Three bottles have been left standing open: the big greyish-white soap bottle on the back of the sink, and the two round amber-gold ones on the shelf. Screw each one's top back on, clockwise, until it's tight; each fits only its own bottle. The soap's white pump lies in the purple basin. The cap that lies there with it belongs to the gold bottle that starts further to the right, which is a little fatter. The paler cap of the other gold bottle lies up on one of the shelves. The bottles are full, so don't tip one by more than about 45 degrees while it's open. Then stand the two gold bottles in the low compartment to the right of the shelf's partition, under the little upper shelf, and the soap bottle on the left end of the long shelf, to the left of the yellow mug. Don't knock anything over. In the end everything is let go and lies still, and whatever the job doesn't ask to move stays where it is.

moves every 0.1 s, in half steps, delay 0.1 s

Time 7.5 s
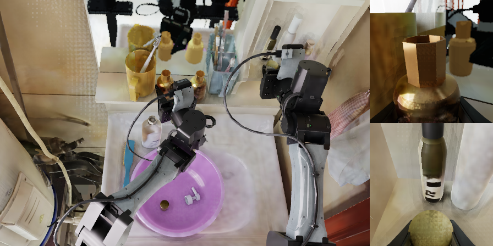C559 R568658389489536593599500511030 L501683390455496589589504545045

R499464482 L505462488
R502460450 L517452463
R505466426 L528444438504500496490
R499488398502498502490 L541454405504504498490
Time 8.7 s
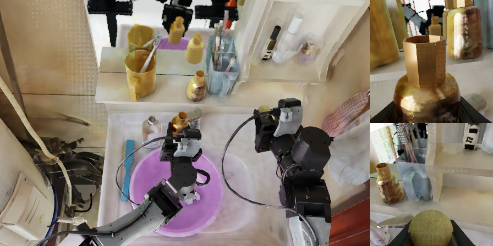C559 R559664356473522594596505527030 L513694362497498600598518504045

R430584415505468518490 L548538417504590524490
R434588415505470518490 L544542417504590524490
R434590417503470518490 L544544413504590524490
R435590421503470516490 L542540411507584521490
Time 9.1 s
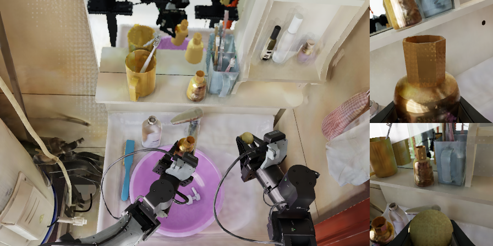C559 R549675343458510590591509542030 L518707352539504592588530462045

R437588425503472516490 L540534411509576517490
R440580444499478514490 L536524420509556511490
R441574458495484510490 L527514430510538505490
R449564480491492507490 L518506447510520501490
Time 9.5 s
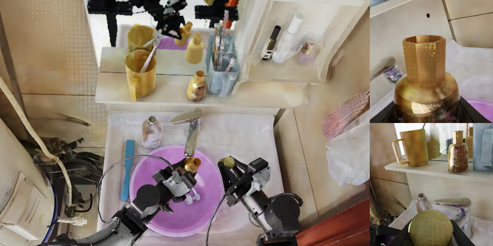C559 R538685332444501583582512556030 L523716342566509574568536435045

R460560495492500503490 L509506459508510501490
R475560506492506501490 L506506466506506502490
R485562511492508501490 L506508472504504502490
R495566512490510501490 L504504478
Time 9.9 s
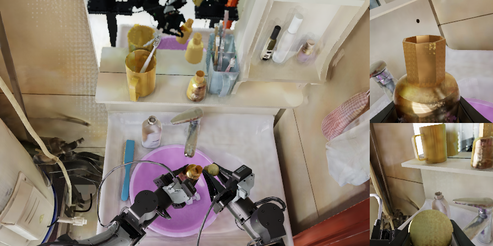C559 R530689329439498579579512560030 L524717338570507571564537433045

R499560508490508499490 L501500482
R502550504490508499490 L499502484
R504536502492506499490 L499502484
R504532500494504500490 L499502484
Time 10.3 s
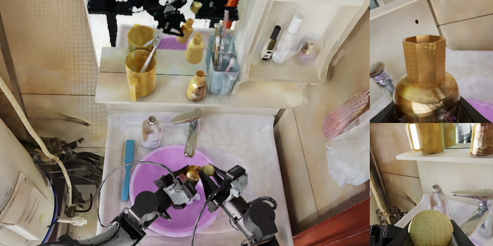C559 R529694331441501581580513558030 L525717338570507571564537433045

R504530498494504500490 L499502484
R504530498492504499490 L499502484
R504530498492504499490 L499502484
R504530496492502499490 L501498486
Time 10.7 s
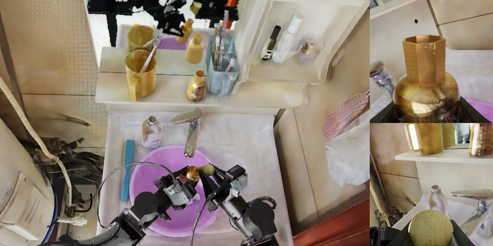C559 R529694332442501581581513558030 L525718337571508570563537432045

R502530496492502499490 L501492492
R502530496492502499490 L498490496
R502530496492502499490 L498488498
R502530496492502499490 L498488498
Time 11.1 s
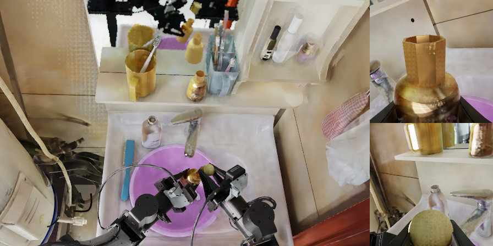C559 R529694332442501581581513558030 L525719336571508570563538432045

R502530496494502500490 L498490498
R502526496 L498488498
R502514498 L498488498
R502504498 L498490498
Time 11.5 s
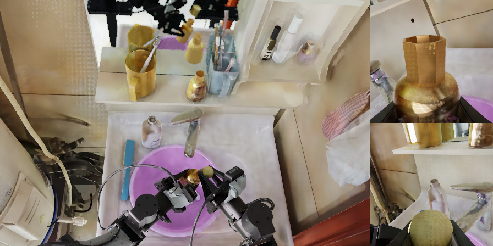C559 R529698331442503581581514557030 L525719336571508570563538432045

R502504498 L498490498
R502504498 L498488498
R502504498 L498490498
R502504498 L498488498
R502504498 L498490498
R502504498 L498490498
L498490498
L498490498
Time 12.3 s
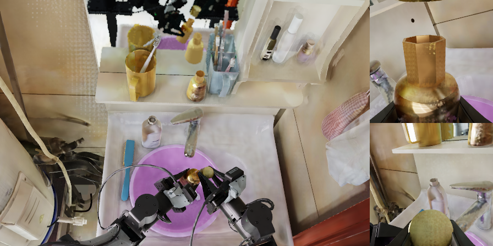C559 R529698331442503582581515557030 L525719336571508570563538432045

L498490498
L498490498
L498490498
L498490500
L498490500
R498506500498500500490 L498492500
R496510500 L498496500500500500490
R494516502496498500490 L500500500
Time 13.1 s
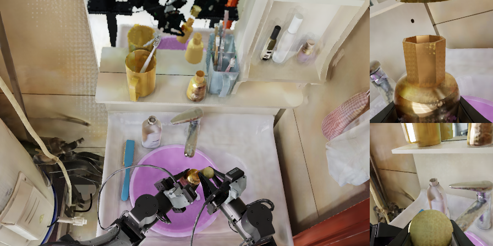C559 R529698331443503582581515556030 L525719336571508570562538432045

R496514502
R496514504
R496514502
R496512502
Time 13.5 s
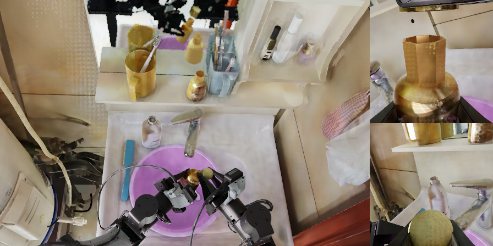C559 R529700331442503582581515557030 L525719336571508570562538432045

R496510502
R496506502
R496506502
R496506502
R498506502
R498506502
R498506502
R498506502
R498506502
R498506502
R498506502
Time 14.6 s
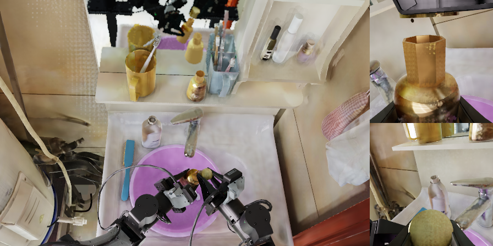C559 R529701331442504581581515557030 L525719336571508570562538432045

hold
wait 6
R500500502
R498498502500500504490 L500500500
R498498502
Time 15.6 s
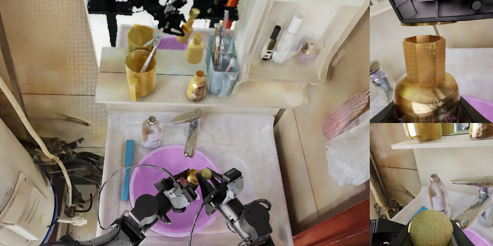C559 R528701332442504581581516557030 L525719336571508570562538432045

R498498502500498504490
R500502504
R498504504500500504490
R498510502
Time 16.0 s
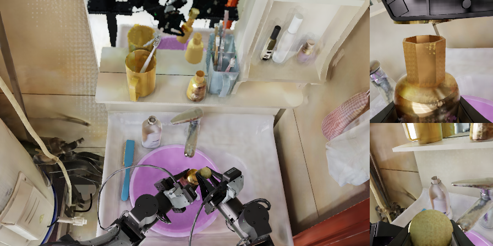C559 R528701332442503581580517557030 L525719336571508570562538432045

R498512502
R498512502
R498510504
R498514504
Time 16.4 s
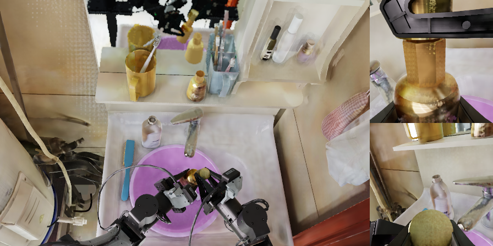C559 R527702332441502581580518557030 L525719336571508570562538432045

R496518504
R494524504
R494522504
R494518504
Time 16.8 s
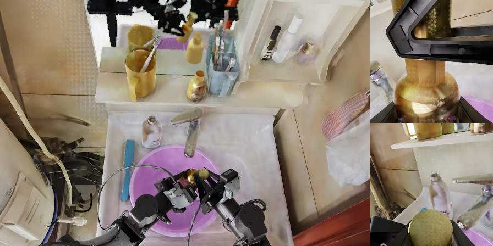C559 R527705333442502581580518557030 L525719336571508570562538432045

R494518504
R494516504
R496516502
R496514502
